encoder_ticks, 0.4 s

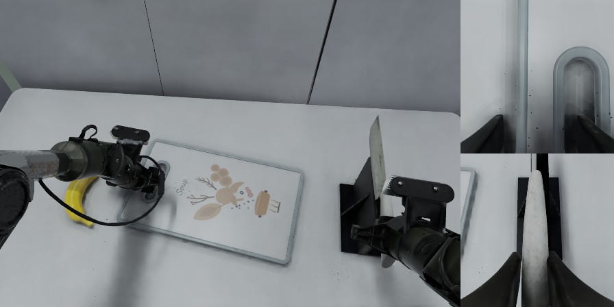R joints 32 72 -37 -37 34 60, 282 -219 160, 58 -2 -81, -5 -100 -1, 18. L joints -7 115 -60 -2 17 2, 412 247 13, 36 -5 -93, -14 -99 0, 55. Camera 18 8 710, 57 6 -82, 10 -99 0
2407,2868,1632,1629,2436,2730,18,1966,3358,1362,2026,2239,2076,55

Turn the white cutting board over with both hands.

2407,2868,1632,1629,2436,2730,0,1967,3362,1360,2024,2241,2079,56
